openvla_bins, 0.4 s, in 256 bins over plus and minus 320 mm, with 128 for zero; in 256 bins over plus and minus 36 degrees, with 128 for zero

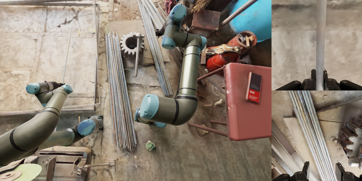R 206 -422 829, -2 -13 99, -100 -7 -3, 48. L -700 -59 1019, -2 -16 99, -100 -3 -3, 12. Camera 1080, 5 -16 -99

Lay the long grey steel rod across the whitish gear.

128 128 128 128 128 128 141 128 127 128 128 128 128 0
